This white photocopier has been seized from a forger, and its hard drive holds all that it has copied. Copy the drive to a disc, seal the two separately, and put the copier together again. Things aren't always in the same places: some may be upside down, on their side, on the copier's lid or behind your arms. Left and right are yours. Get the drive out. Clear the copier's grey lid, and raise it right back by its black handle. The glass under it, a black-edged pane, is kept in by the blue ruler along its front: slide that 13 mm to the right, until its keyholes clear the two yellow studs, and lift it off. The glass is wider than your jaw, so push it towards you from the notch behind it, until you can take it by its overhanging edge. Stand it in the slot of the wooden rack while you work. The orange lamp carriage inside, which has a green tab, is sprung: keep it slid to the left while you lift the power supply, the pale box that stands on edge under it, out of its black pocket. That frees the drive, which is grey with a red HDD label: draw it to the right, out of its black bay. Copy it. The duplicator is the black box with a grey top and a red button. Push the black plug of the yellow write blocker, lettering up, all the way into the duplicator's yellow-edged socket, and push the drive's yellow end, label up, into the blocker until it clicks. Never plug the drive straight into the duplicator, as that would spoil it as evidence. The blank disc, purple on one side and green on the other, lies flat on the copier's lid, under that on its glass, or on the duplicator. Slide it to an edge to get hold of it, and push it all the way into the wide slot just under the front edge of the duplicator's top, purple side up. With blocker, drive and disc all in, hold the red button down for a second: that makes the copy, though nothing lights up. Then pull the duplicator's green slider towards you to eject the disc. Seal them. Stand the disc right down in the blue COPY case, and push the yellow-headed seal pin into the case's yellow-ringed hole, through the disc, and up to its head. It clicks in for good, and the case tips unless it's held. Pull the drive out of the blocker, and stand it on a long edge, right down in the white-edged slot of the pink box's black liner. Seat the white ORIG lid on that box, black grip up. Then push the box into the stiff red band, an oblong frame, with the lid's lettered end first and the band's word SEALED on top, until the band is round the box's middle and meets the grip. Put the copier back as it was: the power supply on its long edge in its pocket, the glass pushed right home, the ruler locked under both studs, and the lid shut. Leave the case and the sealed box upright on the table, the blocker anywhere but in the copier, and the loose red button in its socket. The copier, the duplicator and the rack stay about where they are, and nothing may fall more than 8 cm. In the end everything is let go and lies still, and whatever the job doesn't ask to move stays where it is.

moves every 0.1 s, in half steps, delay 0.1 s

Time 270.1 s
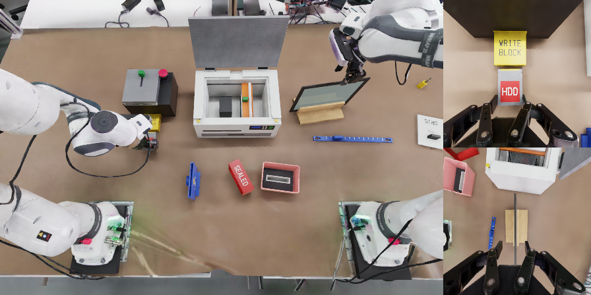C571 R604678381501600498486502599055e637567275 L416735334501599512600500497056e388571289

L500494500
L498494499
L498494499
L498494499
L498494499
L498494499
L498494499
L497496497
L496498495
L496500493
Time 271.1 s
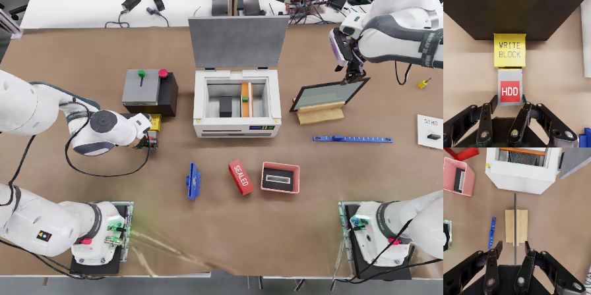C571 R604678381501600498486502599055e637567275 L416734335501599513600499497056e388571288

L496500495
L497500497
hold
hold
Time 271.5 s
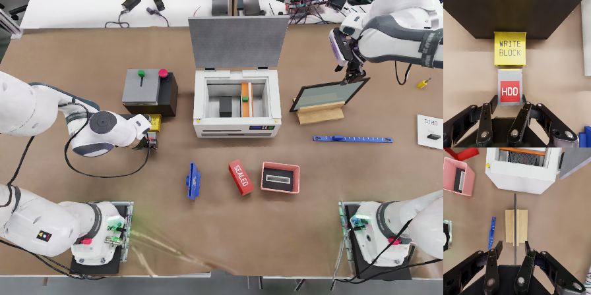C571 R604678381501600498486502599055e637567275 L416734334501599513600500497056e388571288

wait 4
L502506506
L501510510501498502490
L501512512
L501512512
L505510511
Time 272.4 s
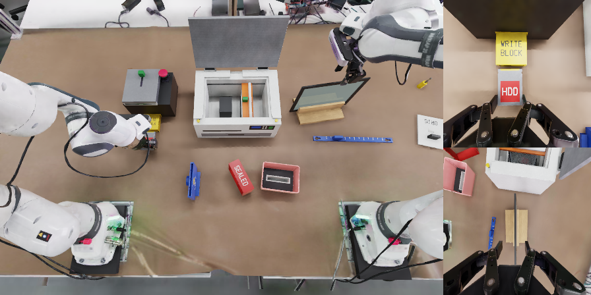C571 R604678381501600498486502599055e637567275 L415734334500599513600500498056e388571287

L507510510
L507510510
L507510510
L505512509
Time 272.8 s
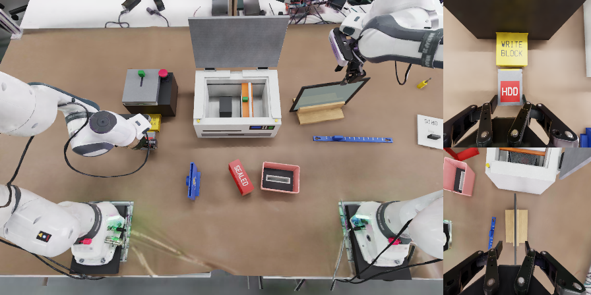C571 R604678381501600498486502599055e637567275 L415734335500599513600500498056e388571287

L504512507
L501512504
L500510500
L499506498
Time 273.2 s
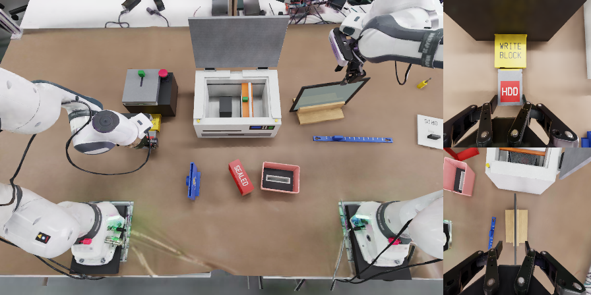C571 R604678381501600498486502599055e637567275 L416735336499599514600501498056e389571289

hold
L504496499
L504494499
L504494499
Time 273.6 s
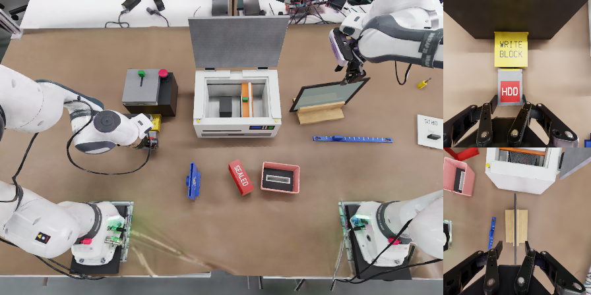C571 R604678381501600498486502599055e637567275 L415736336499599513600502498056e390572290

L502494499
L502496499
L499496498
L499496498
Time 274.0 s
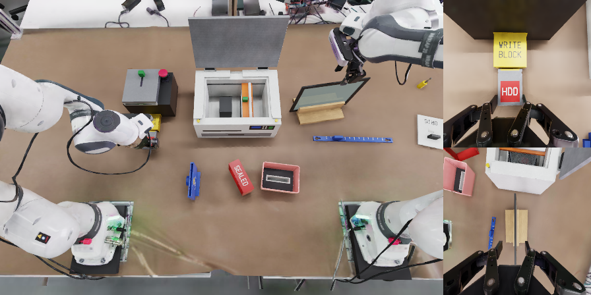C571 R604678381501600498486502599055e637567275 L416736336499599513600501498056e390572290

L499496498
L499496498
L499496498
L499496498
L499496498
L499496498
L499496498
L497498497
L497500497
L497500497
hold
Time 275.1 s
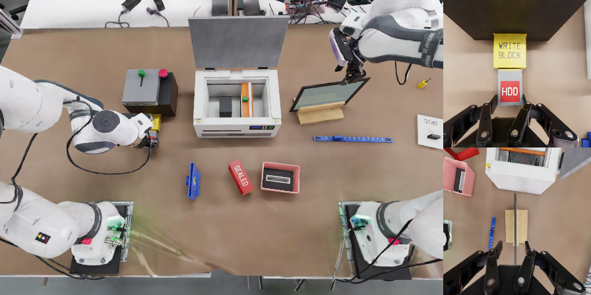C571 R604678381501600498486502599055e637567275 L416735336500599513600501498056e389572290

hold
hold
L498498501
L499496502502500499490
L498496501
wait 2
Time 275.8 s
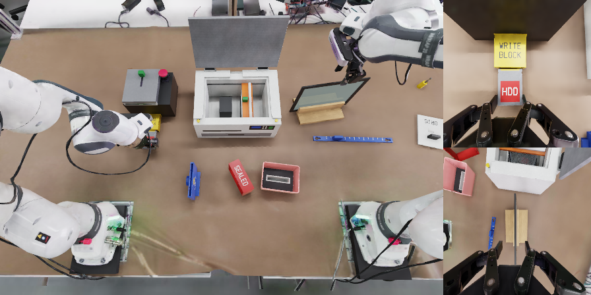C571 R604678381501600498486502599055e637567275 L416735336500599514600500498056e389572289

hold
hold
hold
L504500501
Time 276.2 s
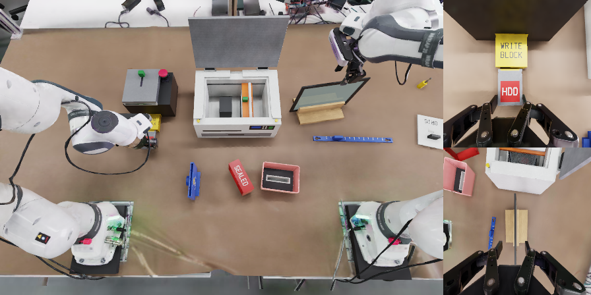C571 R604678381501600498486502599055e637567275 L415735336500599514600501498056e389571289

L504500501
L503500503
L501502502
L499504502500502500490
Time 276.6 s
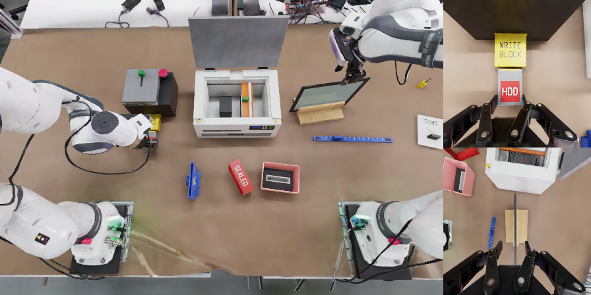C571 R604678381501600498486502599055e637567275 L416735335500599514600500498056e389571289

hold
L501504502
L501504502
L501504502
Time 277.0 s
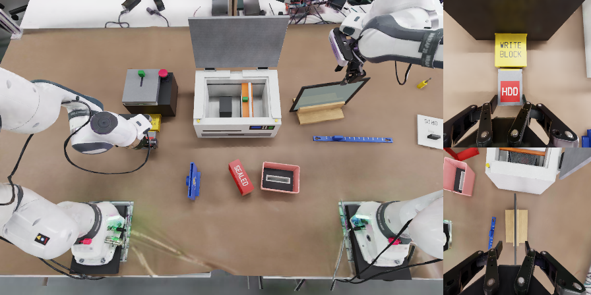C571 R604678381501600498486502599055e637567275 L415735335500599514600500497056e389571289

L501504502
L501504504
L501504504
L501504504
L501504502
L501504502
L501504502
L500504500
L500504500
L500504500
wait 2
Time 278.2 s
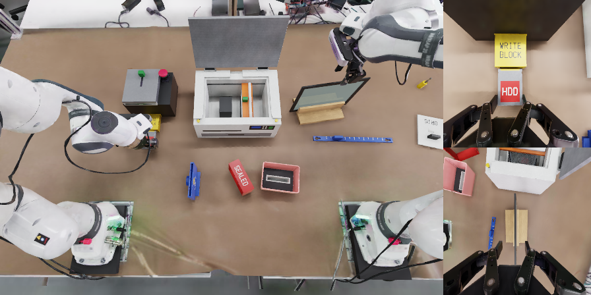C571 R604678381501600498486502599055e637567275 L415735336500599514600500497056e389572289

hold
hold
hold
hold
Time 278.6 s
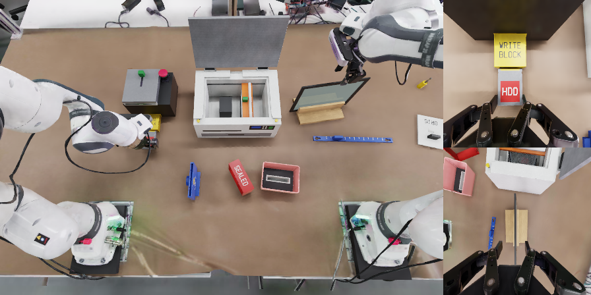C571 R604678381501600498486502599055e637567275 L416735336500599514600501497056e390572290

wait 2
L500500506
L499500511
L499502517
L497502520
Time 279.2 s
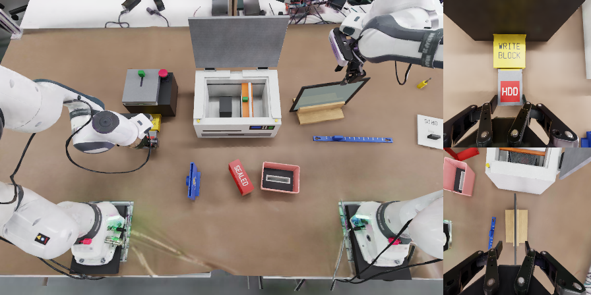C571 R604678381501600498486502599055e637567275 L416735336500599514600500498056e390572290

L495504520
L496504522
L495502526
L497502526
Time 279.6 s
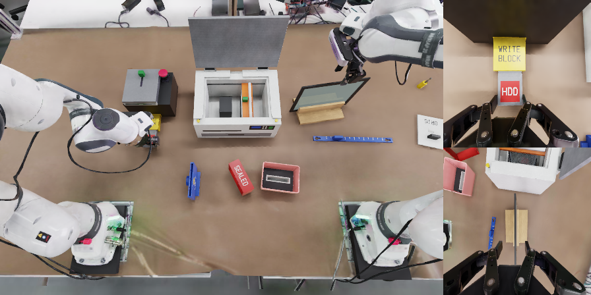C571 R604678381501600498486502599055e637567275 L417735338501599514600500498056e389572291

L495504518
L495502512
L494502508
L496500507
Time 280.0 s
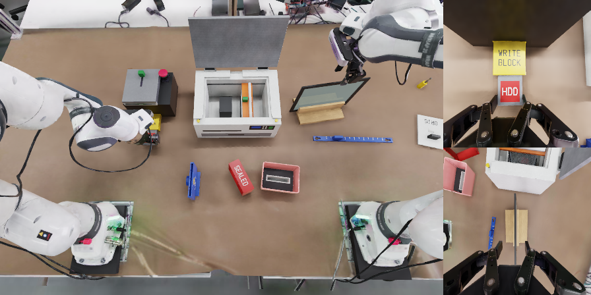C571 R604678381501600498486502599055e637567275 L417735340501599514600499498056e389573292

L496500507
L496500507
L496500507
L496500507
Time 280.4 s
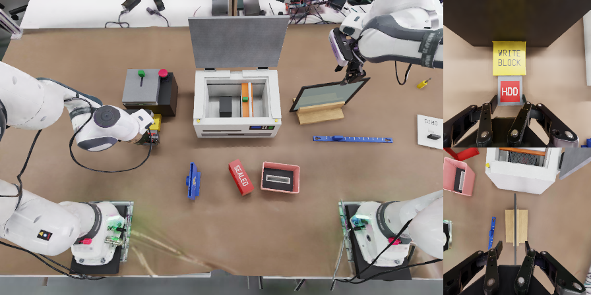C571 R604678381501600498486502599055e637567275 L417736340501599514600500498056e389573292

L495500505
L496500516
L496498524
L497498532
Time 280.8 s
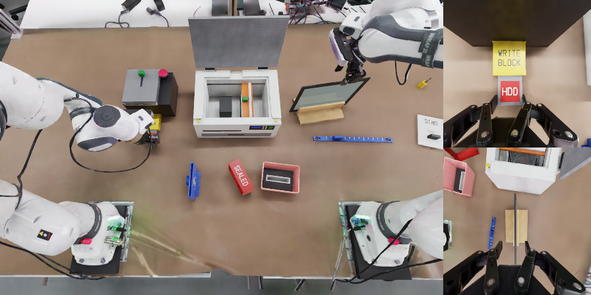C571 R604678381501600498486502599055e637567275 L417736341501599514600500497056e389573292

L497498532
L497498526
L498496530
L500496535
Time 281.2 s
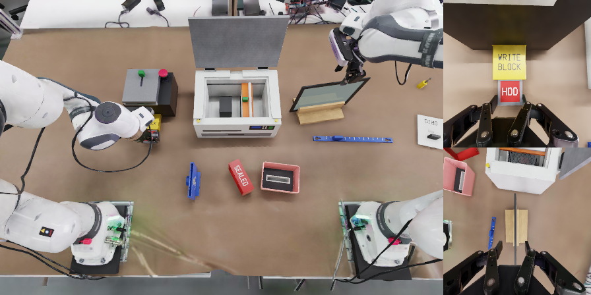C571 R604678381501600498486502599055e637567275 L416736343500599513600500497056e388573293

L499494542
L499494542
L499494542
L497494542
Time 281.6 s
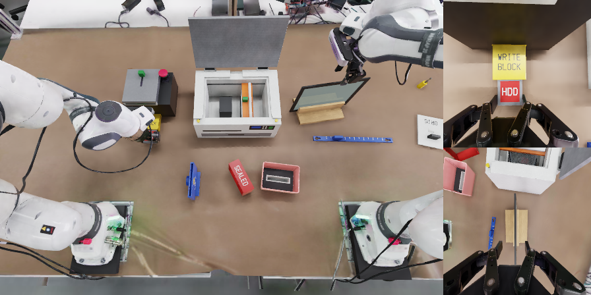C571 R604678381501600498486502599055e637567275 L417736343500599512600500498056e388573293

L497494542
L499494542
L499494542
L497494542
L499494542
L499494542
L499494534
L499496525
L500496521502500499490
L500498515
L500498508
L499500502
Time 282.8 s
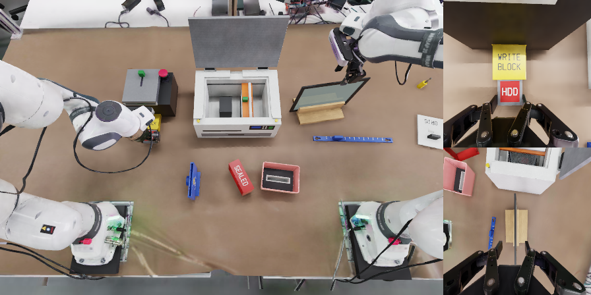C571 R604678381501600498486502599055e637567275 L417736343500599512600500498056e388573293

L500500500
hold
hold
L500500500502500499522
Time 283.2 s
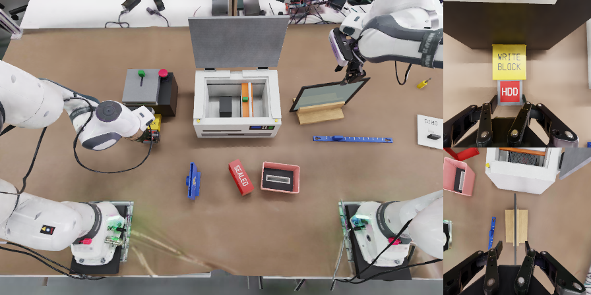C571 R604678381501600498486502599055e637567275 L417736343500599512600501497056e388573293

L500500500502500499522
L500500500502500499522
L499500498502500499516
L502500493
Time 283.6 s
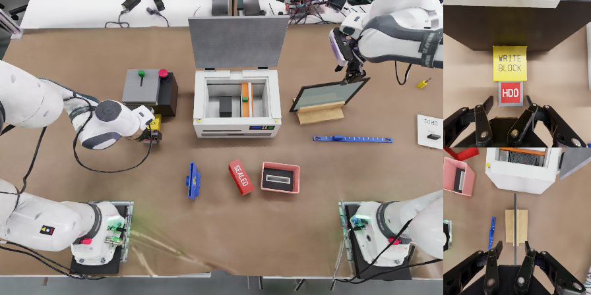C571 R604678381501600498486502599055e637567275 L416736343500599512600501497076e388573293

L504502491
L506502492
L502502493
L501502496
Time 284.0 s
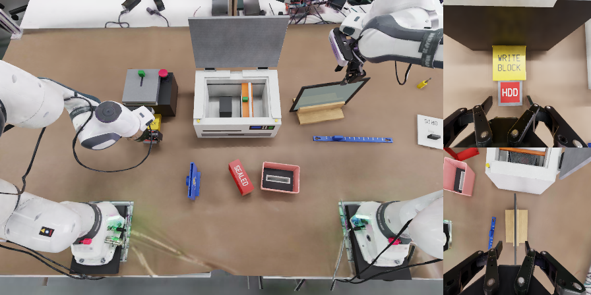C571 R604678381501600498486502599055e637567275 L417736343500599513600501497079e389573293

hold
hold
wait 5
L499476496
L498456492
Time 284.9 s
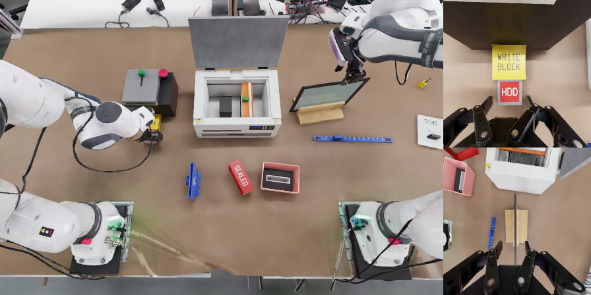C571 R604678381501600498486502599055e637567275 L417736343500599513600500498079e389573292

L501430496
L493410498
L498396509504504507500
L507390519507506510500
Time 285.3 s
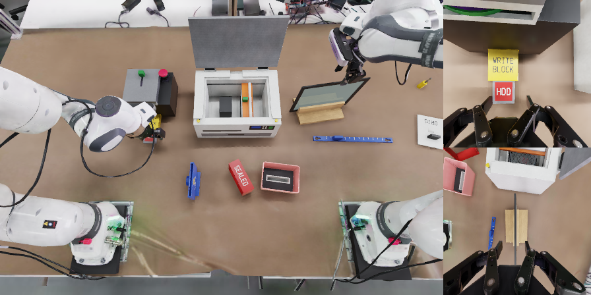C571 R604678381501600498486502599055e637567275 L421730344503599511600497499079e387570286

L527384538508506512500
L544380554508506512500
L555380576509506510500
L563384588509506508500
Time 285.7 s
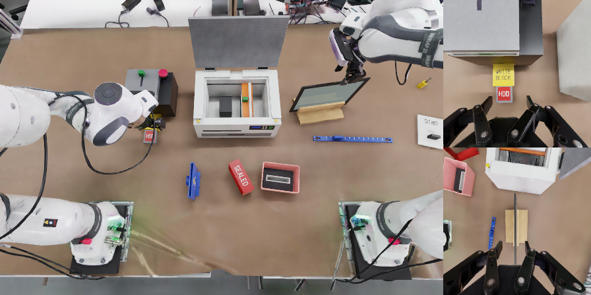C571 R604678381501600498486502599055e637567275 L425715350497599517600503497079e388566272

L550406590508504506500
L535426588506502507500
L522442585506502507500
L511466561
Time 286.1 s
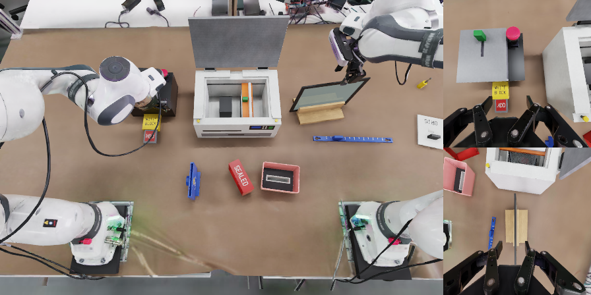C571 R604678381501600498486502599055e637567275 L432700364495597523600506495079e388566268

L505478567501500502460
L499484575502500501460
L497482590502500501460
L499486575502498499460
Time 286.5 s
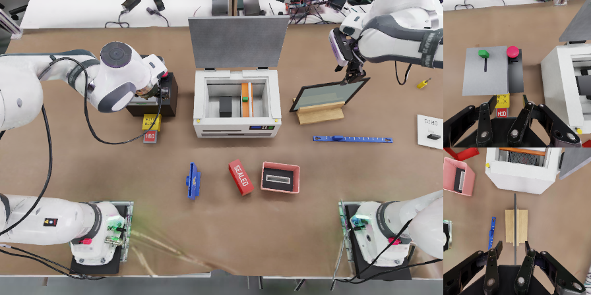C571 R604678381501600498486502599055e637567275 L433695374494596527600507495054e388566272

L502490579501498498460
L503490584501498498463
L502490589503500497474
L506492596503498495489
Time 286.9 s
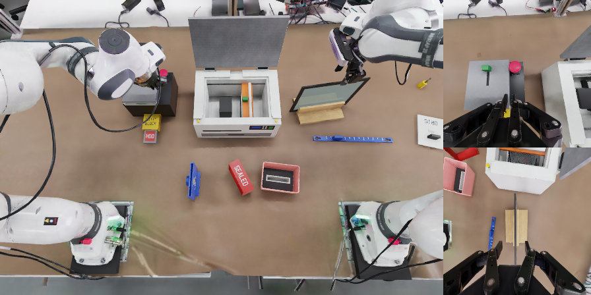C571 R604678381501600498486502599055e637567275 L432693385495595529600506496006e387568278

L509496591503498495500
L511498582503500495500
L514500573
L516500562503500495500
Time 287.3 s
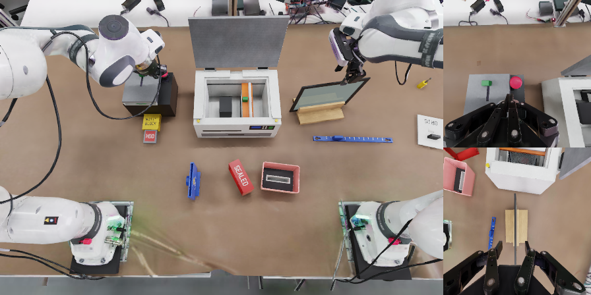C571 R604678381501600498486502599055e637567275 L432692396497595531600504497001e387570286

L515500552
L513500544
L510498535
L511498530
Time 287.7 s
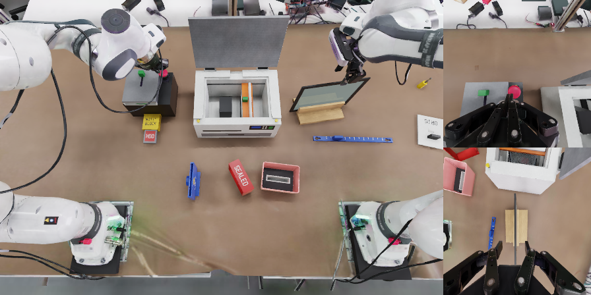C571 R604678381501600498486502599055e637567275 L434692402498595533600503497001e387572291

L510498528501500498500
L510498528
L508498529
L508498527
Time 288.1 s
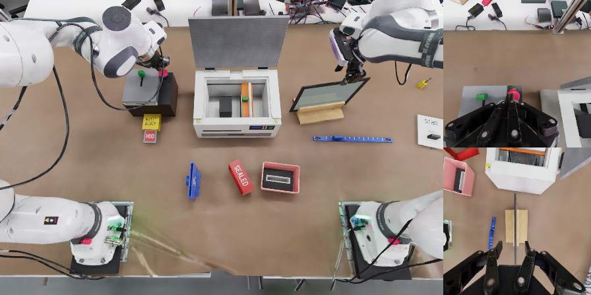C571 R604678381501600498486502599055e637567275 L434692405499594533600502497001e387573293

L508498521
L507498517
L506498513
L505496511
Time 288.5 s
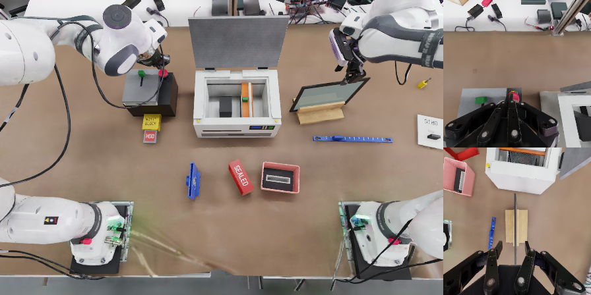C571 R604678381501600498486502599055e637567275 L435692407499594533600501498001e387574294

L505496509
L504498507
L504500505
hold
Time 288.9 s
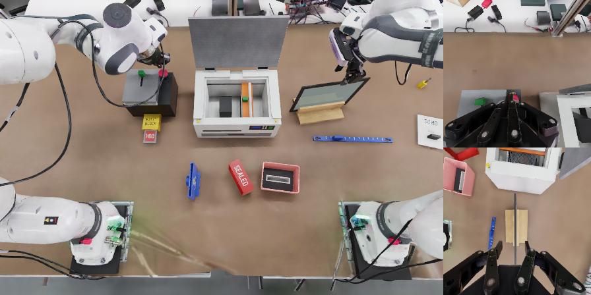C571 R604678381501600498486502599055e637567275 L435692408500594534600501498001e387574295

hold
hold
hold
hold
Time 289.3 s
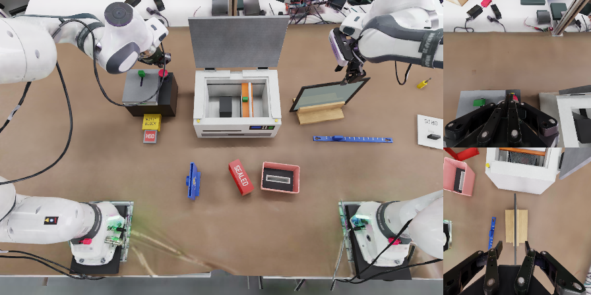C571 R604678381501600498486502599055e637567275 L436692408500594533600501497001e387574296

hold
hold
hold
hold
